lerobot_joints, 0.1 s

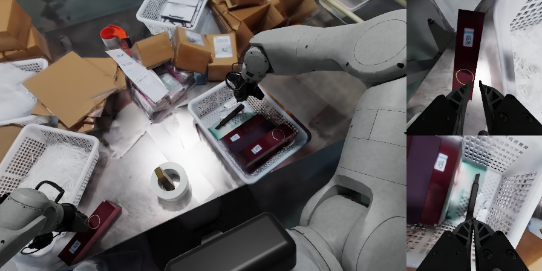R joints -148 54 106 -82 33 -18 41, 465 -304 111, 6 11 -99, 86 51 10, 0. L joints 121 36 -79 -117 102 -34 17, 286 360 92, 0 -1 -100, 76 65 0, 20. Camera 117 6 808, 36 -16 -92, -41 -91 0
{"right_j1.pos": -147.5, "right_j2.pos": 54.2, "right_j3.pos": 105.6, "right_j4.pos": -81.7, "right_j5.pos": 32.6, "right_j6.pos": -18.5, "right_j7.pos": 41.2, "right_grip.pos": 0, "left_j1.pos": 120.9, "left_j2.pos": 36.1, "left_j3.pos": -79.5, "left_j4.pos": -116.8, "left_j5.pos": 102.0, "left_j6.pos": -33.8, "left_j7.pos": 17.0, "left_grip.pos": 24}

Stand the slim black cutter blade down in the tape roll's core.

{"right_j1.pos": -151.1, "right_j2.pos": 54.1, "right_j3.pos": 106.4, "right_j4.pos": -77.0, "right_j5.pos": 35.7, "right_j6.pos": -21.5, "right_j7.pos": 42.6, "right_grip.pos": 49, "left_j1.pos": 120.9, "left_j2.pos": 36.1, "left_j3.pos": -79.5, "left_j4.pos": -116.8, "left_j5.pos": 102.0, "left_j6.pos": -33.8, "left_j7.pos": 17.0, "left_grip.pos": 24}
